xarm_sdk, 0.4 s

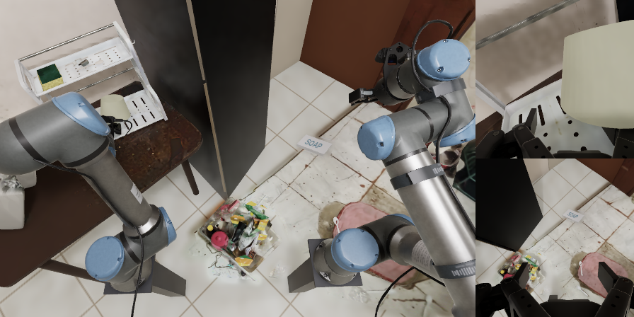R 375 -418 413, 45 0 -89, -1 -100 -1, 87. L 614 565 62, 84 38 -40, 22 -89 -39, 79. Camera -158 -32 1048, 49 0 -87, -3 -100 -2
right.set_servo_cartesian([374.7, -417.7, 413.3, -179.4, -26.6, -0.9])
right.set_gripper_position(847)
left.set_servo_cartesian([614.2, 565.1, 62.1, -135.6, -56.1, -25.4])
left.set_gripper_position(768)

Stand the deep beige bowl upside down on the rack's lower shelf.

left.set_servo_cartesian([593.5, 556.1, 55.6, -148.8, -50.9, -16.1])
left.set_gripper_position(767)
